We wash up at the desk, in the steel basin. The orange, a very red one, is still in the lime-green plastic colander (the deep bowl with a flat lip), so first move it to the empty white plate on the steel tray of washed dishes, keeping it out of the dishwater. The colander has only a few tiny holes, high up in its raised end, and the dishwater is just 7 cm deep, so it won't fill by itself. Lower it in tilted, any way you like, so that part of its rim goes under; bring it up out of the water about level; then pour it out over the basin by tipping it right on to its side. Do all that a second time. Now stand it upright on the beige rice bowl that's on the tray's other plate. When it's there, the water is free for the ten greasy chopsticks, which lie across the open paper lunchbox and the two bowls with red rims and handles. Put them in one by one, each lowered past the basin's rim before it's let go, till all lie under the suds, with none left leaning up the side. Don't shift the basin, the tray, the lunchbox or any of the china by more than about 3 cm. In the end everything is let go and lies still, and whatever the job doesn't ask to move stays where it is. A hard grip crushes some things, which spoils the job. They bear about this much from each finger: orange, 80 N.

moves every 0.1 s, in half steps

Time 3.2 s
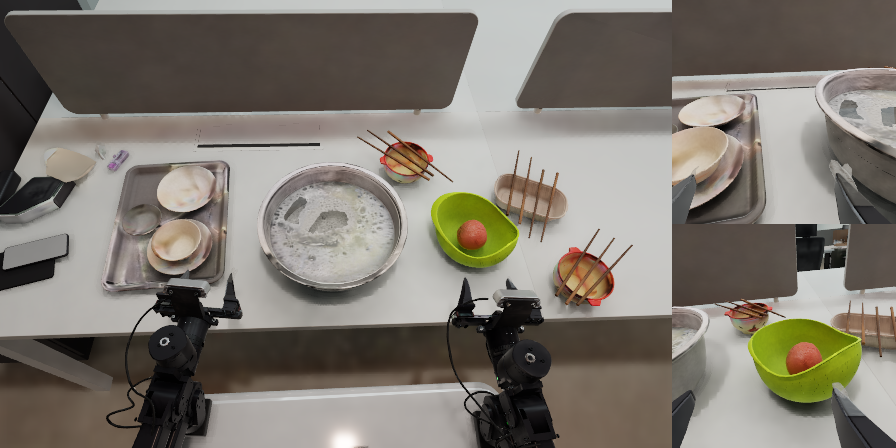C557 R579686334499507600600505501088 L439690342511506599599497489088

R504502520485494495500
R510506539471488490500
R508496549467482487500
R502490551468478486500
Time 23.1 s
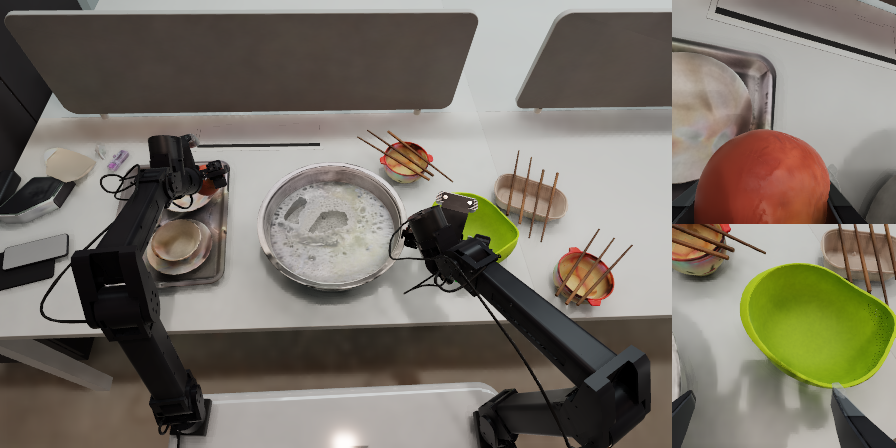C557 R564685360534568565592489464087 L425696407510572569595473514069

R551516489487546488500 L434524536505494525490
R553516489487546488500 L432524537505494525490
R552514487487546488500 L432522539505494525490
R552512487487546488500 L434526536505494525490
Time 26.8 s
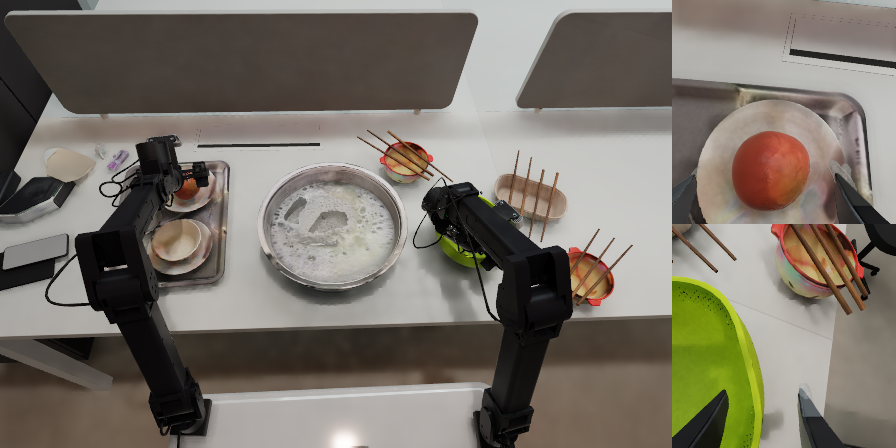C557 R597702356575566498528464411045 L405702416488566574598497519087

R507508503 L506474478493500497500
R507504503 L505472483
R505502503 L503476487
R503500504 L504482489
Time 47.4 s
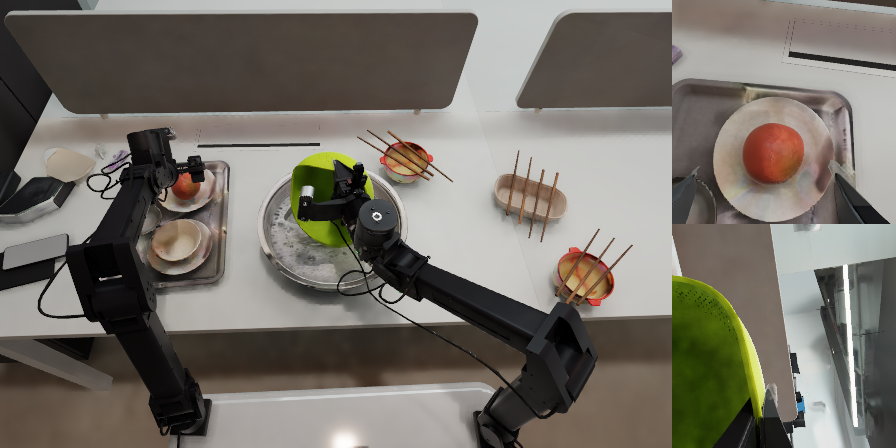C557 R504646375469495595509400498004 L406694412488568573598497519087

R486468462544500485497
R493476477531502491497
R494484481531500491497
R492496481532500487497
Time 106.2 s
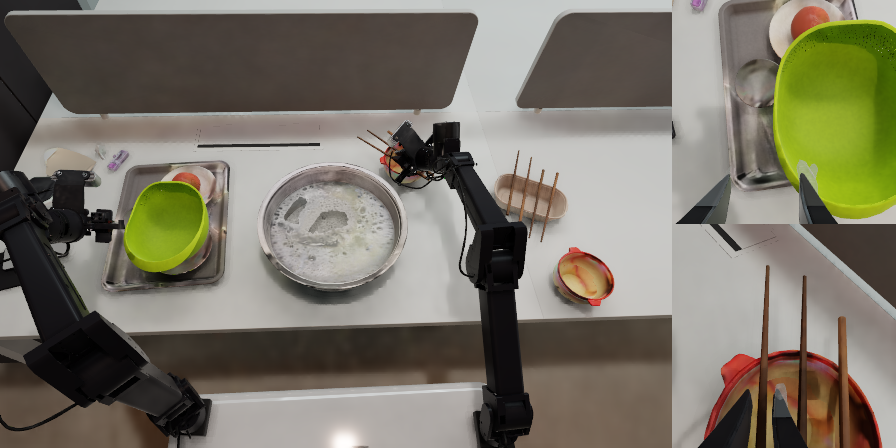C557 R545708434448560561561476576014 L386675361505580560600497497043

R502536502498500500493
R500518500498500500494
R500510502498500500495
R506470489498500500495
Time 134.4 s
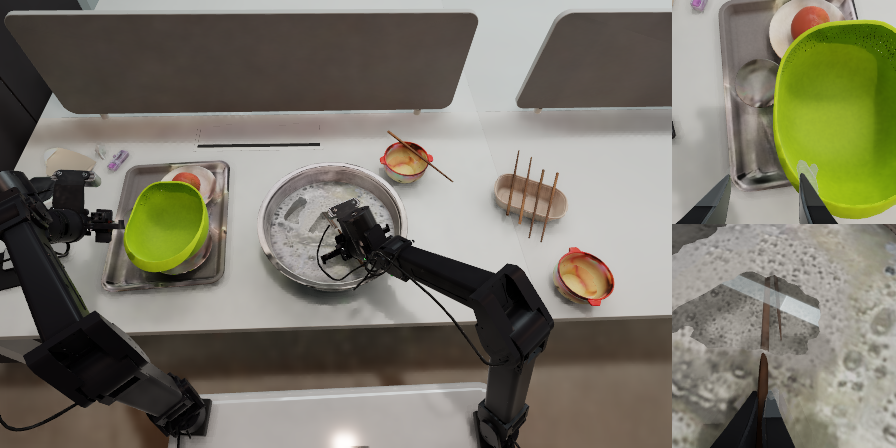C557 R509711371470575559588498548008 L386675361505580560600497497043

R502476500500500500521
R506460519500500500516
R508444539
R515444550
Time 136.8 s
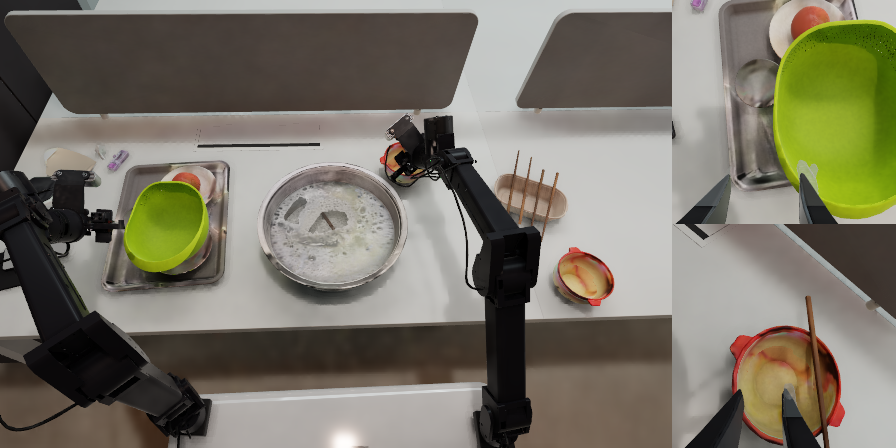C557 R549696427474567570573466559026 L386675361505580560600497497043

R546508544510488490500
R526502525505490493500
R519502523505490495500
R519504523505492495500
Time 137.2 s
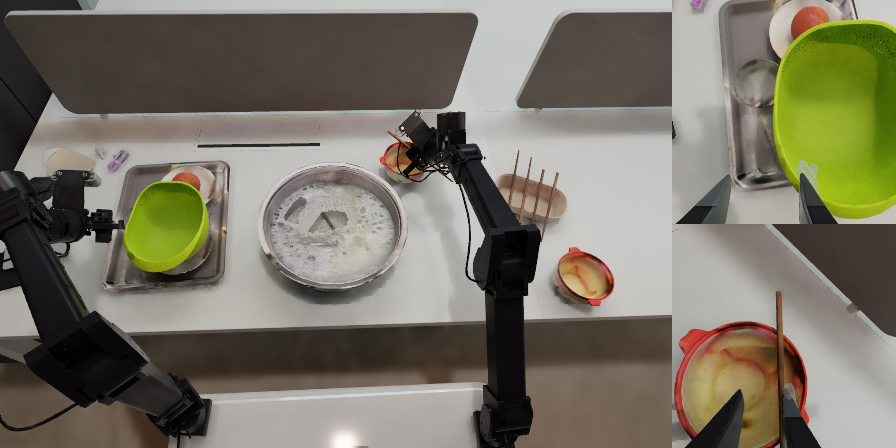C557 R556697433474565572569460560026 L386675361505580560600497497043

R514506518504492497500
R511512514502494498500
R509512514502494500500
R504512511
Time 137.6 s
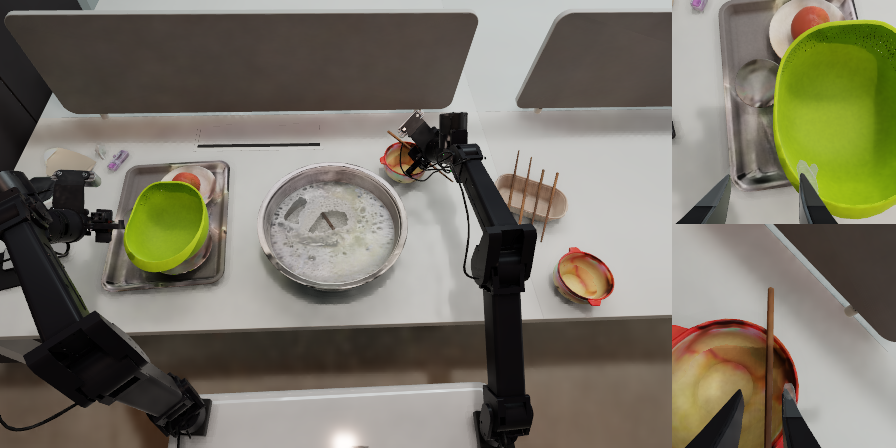C557 R558701436474564572567458562026 L386675361505580560600497497043

R502510508
R499506506502496500500
R499506506
R499504506
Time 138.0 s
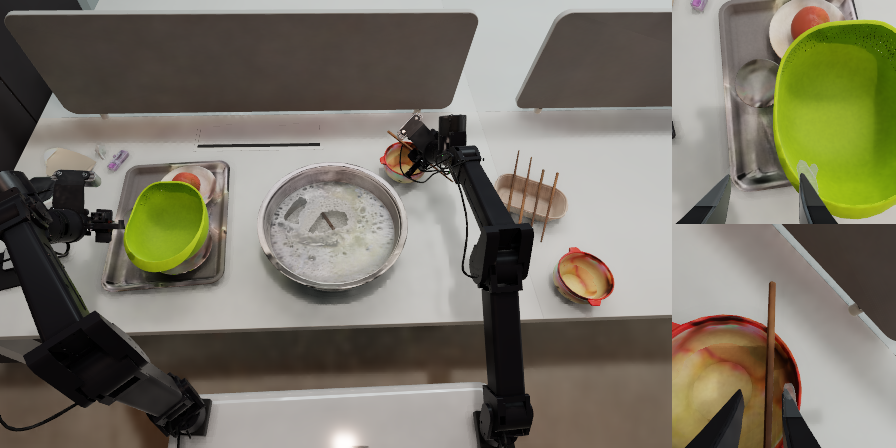C557 R558703437474565571566458562026 L386675361505580560600497497043

R499504506
R497504507
R497504505
hold
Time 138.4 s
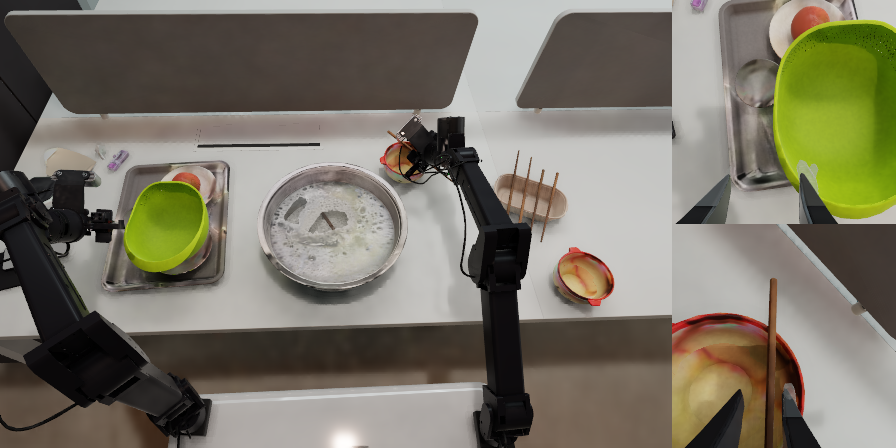C557 R558705438474565572566458562026 L386675361505580560600497497043

R500494502
R500494500
R500496500
R498496500
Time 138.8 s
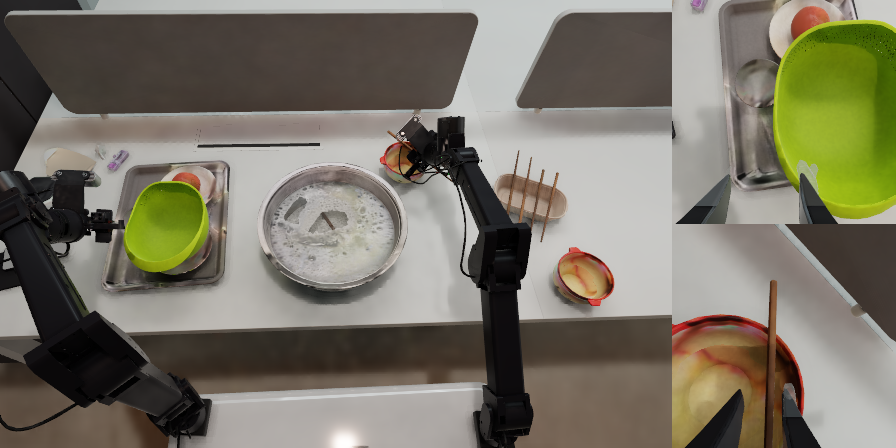C557 R558705438473564572566458562026 L386675361505580560600497497043

hold
hold
hold
hold
R506512501495502505500
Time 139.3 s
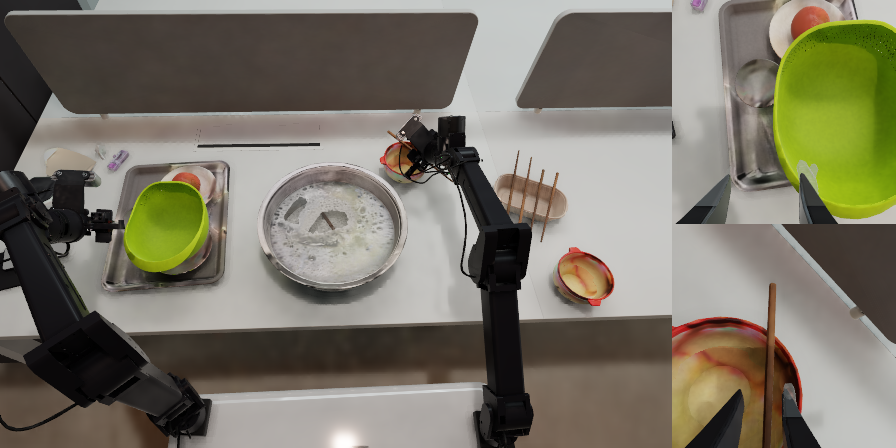C557 R558704439472564572566458563026 L386675361505580560600497497043

R513522501492504510500
R515524501490504510500
R511520502493504506500
R503514504
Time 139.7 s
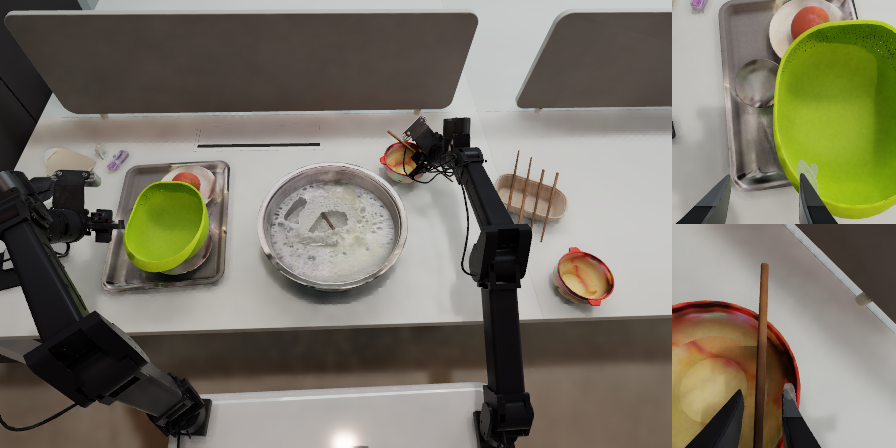C557 R561708439471566570569463563026 L386675361505580560600497497043

R503514504
R500512502
R501512504
R501514504
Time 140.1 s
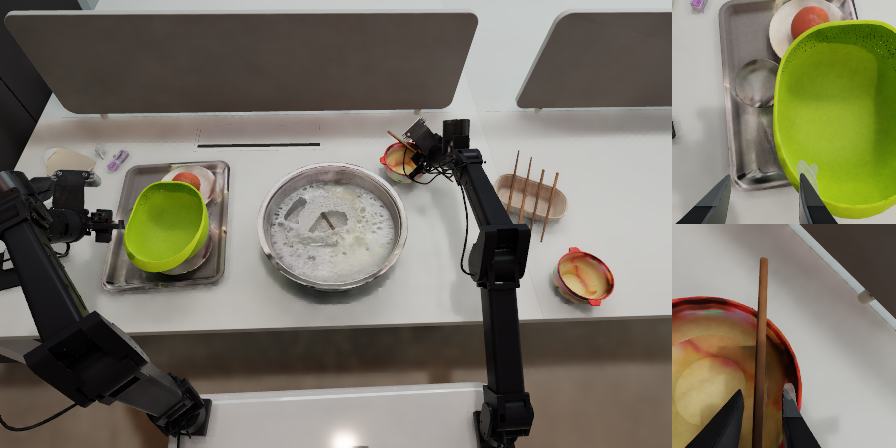C557 R561710440472566570569463563026 L386675361505580560600497497043

R501516504
R500510502
hold
hold
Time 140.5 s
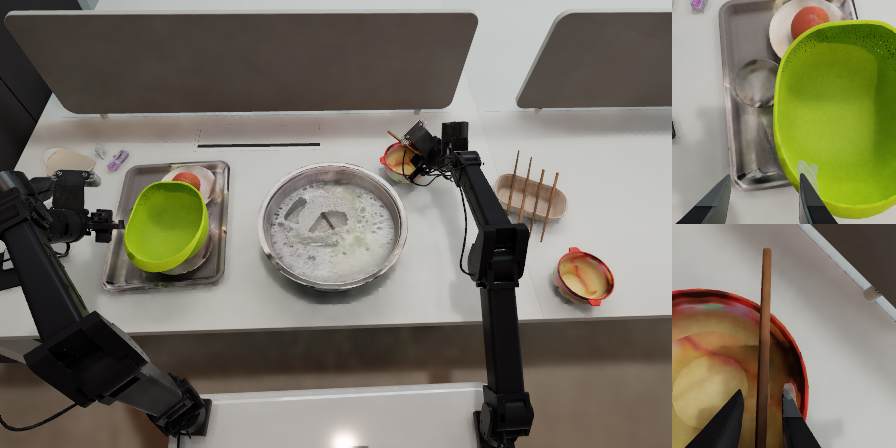C557 R561712440471566569569464563026 L386675361505580560600497497043

hold
hold
hold
hold
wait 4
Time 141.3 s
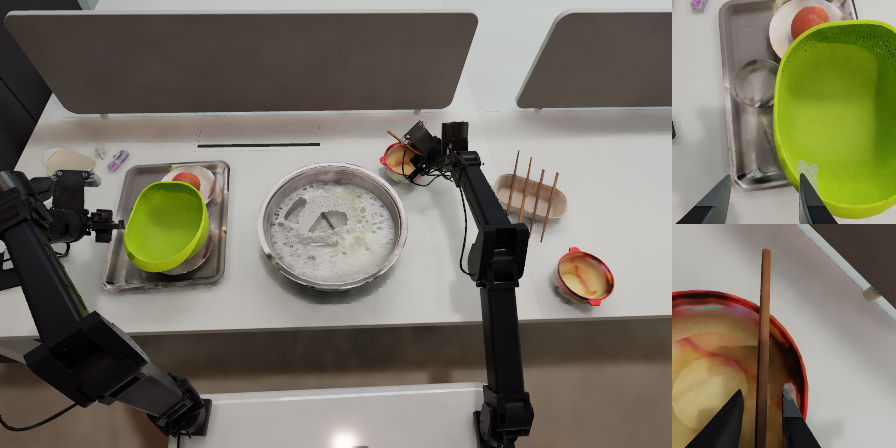C557 R561712440471566569569464563026 L386675361505580560600497497043

R500498500500500500474
R500498500500500500474
R500498500500500500487
R500498500500500500495
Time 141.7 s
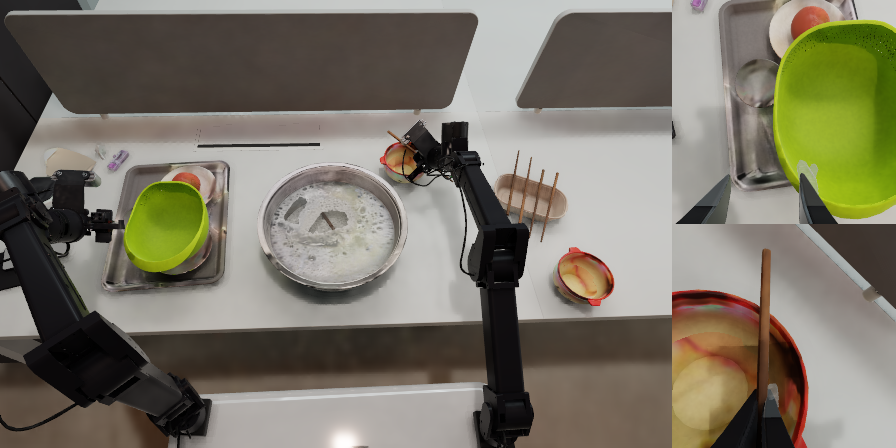C557 R561712440471566569569464563005 L386675361505580560600497497043

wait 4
R499468484
R495436468498502502496
R501418457499504504496
R507424456499504506496
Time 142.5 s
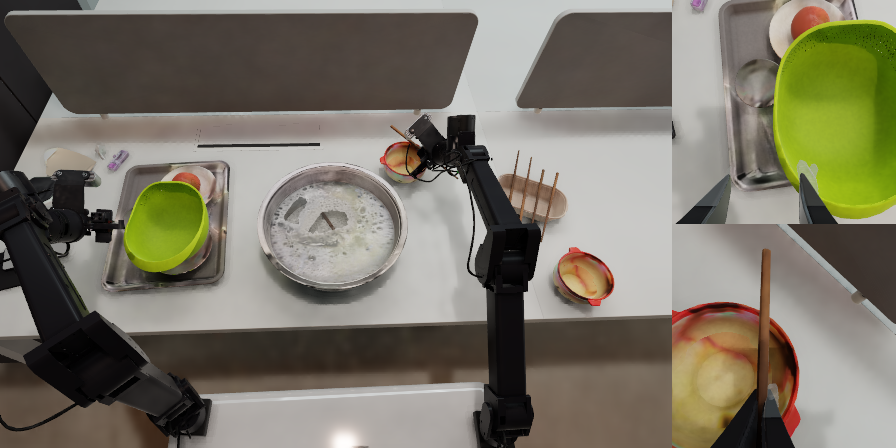C557 R562703435471566569570465562005 L386675361505580560600497497043

R502448451495506507496
R495460446493506508496
R480466443494508509496
R466472444494508509496
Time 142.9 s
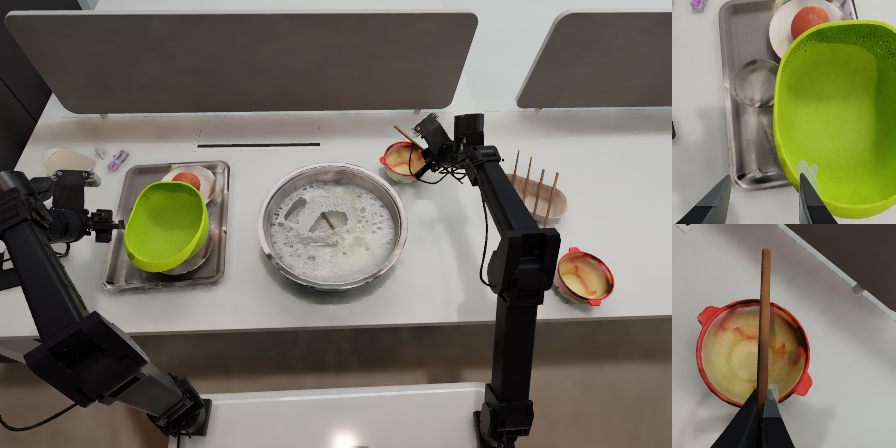C557 R560693424470567568575472560005 L386675361505580560600497497043

R449488449496508509496
R445498454495508507496
R448500456497508507496
R450498455497508507496
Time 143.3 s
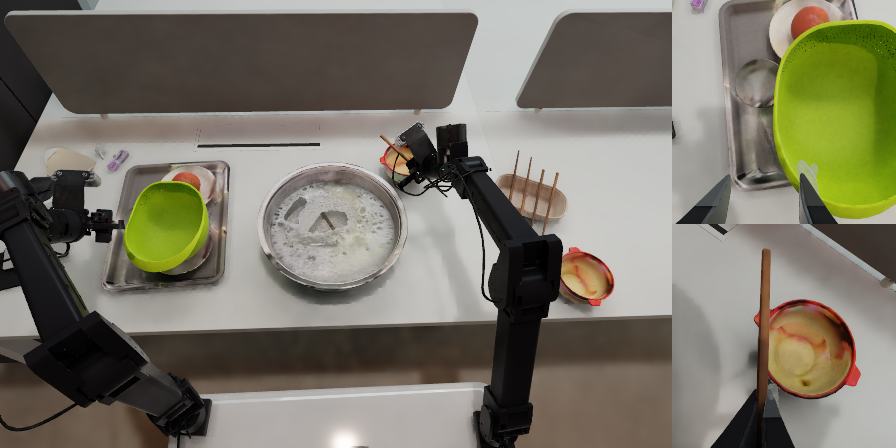C557 R549693414469569566578479559005 L386675361505580560600497497043

R448496458498510509496
R448498458498510509496
R448500456498510509496
R448500456497510507496
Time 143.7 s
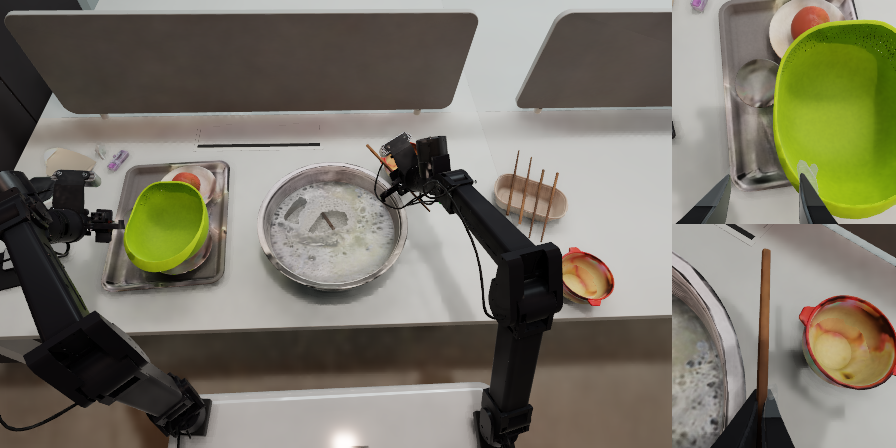C557 R538693405468569565581485556005 L386675361505580560600497497043

R448498458497510507496
R448500456497508507496
R450502455496510509496
R450502455496510509496
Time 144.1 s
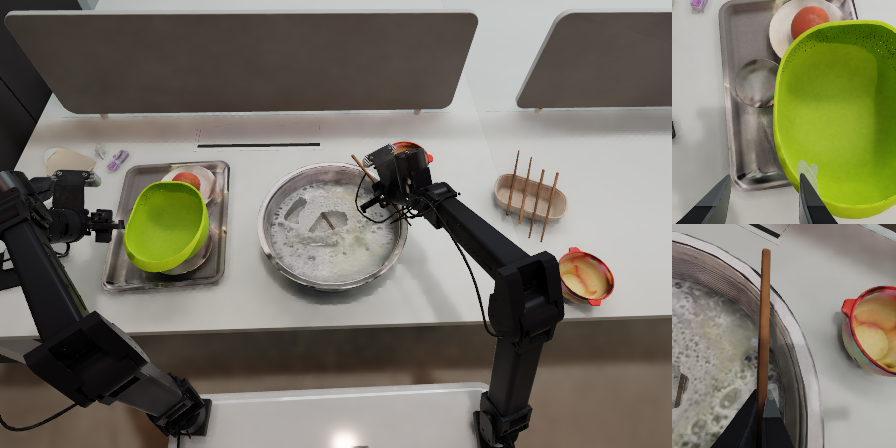C557 R529693397468570564584490554005 L386675361505580560600497497043

R450502457497510507496
R450504457497510507496
R451514459497508507496
R451522461497508507496
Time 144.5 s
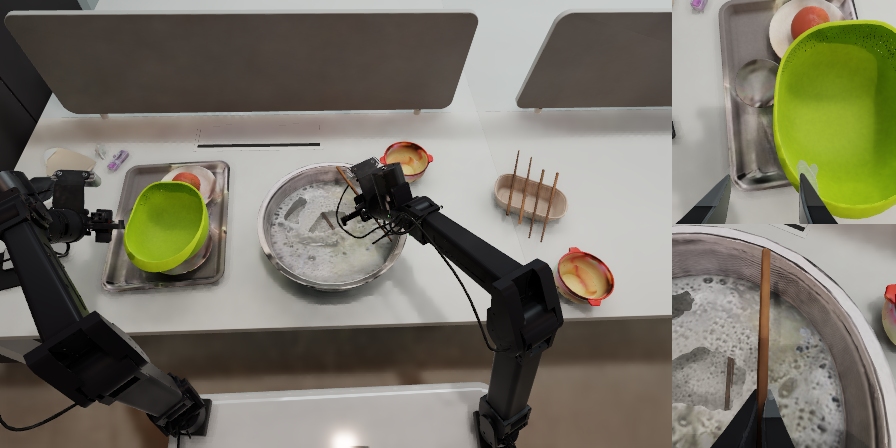C557 R518694388467570563586495551005 L386675361505580560600497497043

R454536467499508504496
R457542472501506504496
R479528488
R487534495
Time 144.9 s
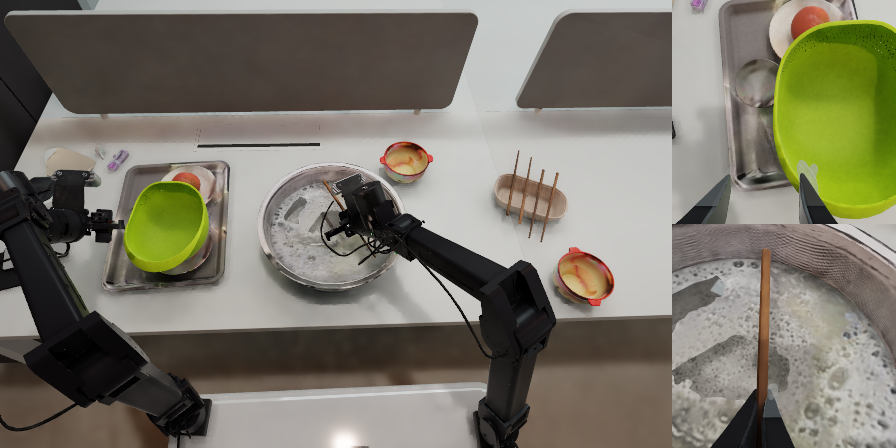C557 R509701381465570563587499550005 L386675361505580560600497497043

R485538497
R491536498
R489532496
R492526500
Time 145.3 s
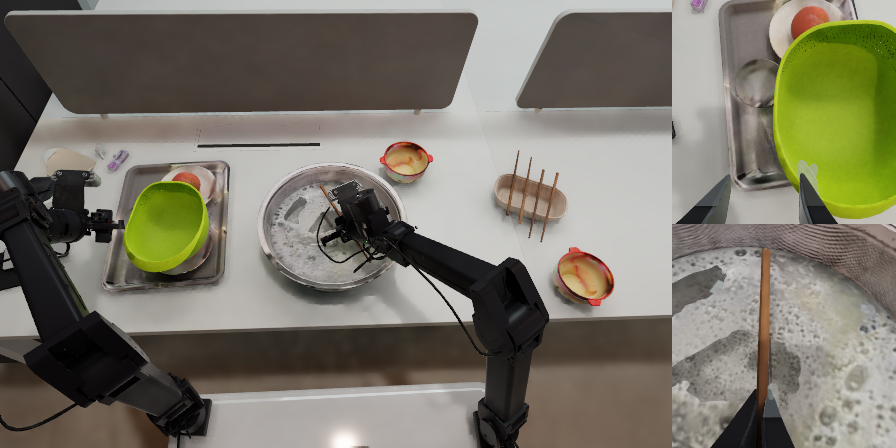C557 R507706381465570563587499549005 L386675361505580560600497497043

R493528497
R493526497
R496522499
R496522499
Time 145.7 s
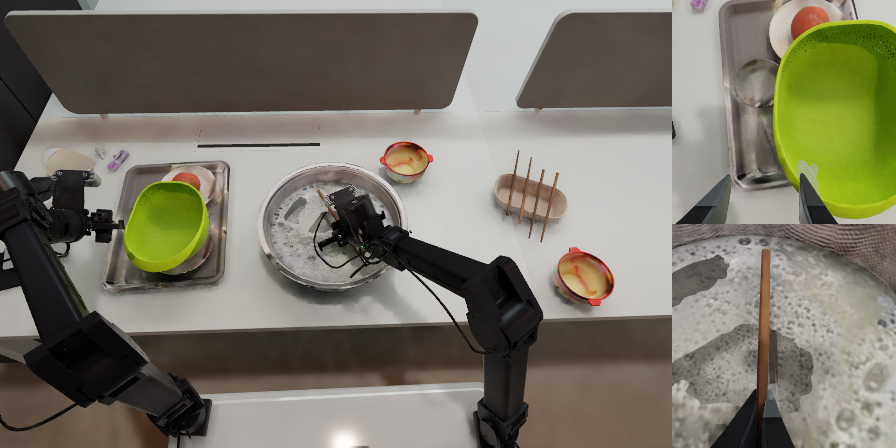C557 R506709380465569563587499549005 L386675361505580560600497497043

R498518498
R498520498
R498520498
R498520498
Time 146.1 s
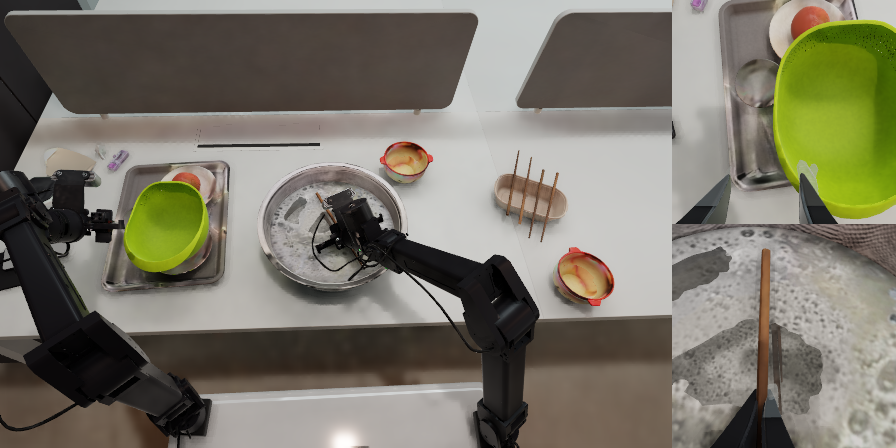C557 R505711379465569563587499549005 L386675361505580560600497497043

R500516500
R502510502
R504510501
R504510501
R504510501
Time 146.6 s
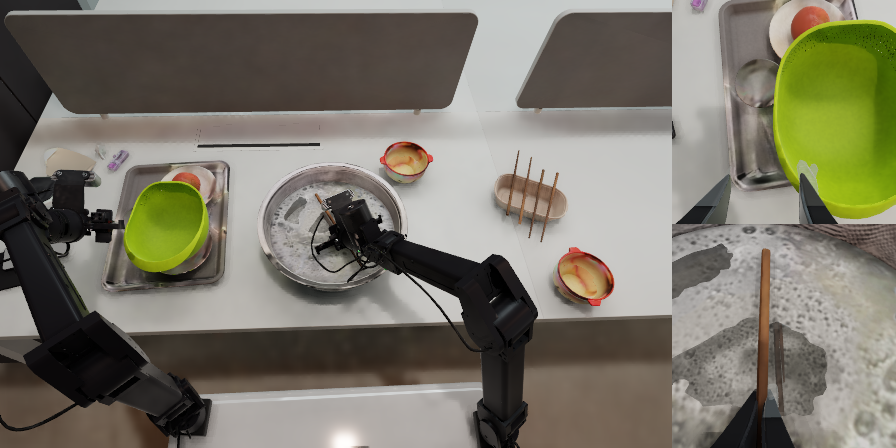C557 R504712379466569563587499549005 L386675361505580560600497497043

R504508501
R502506502
hold
hold
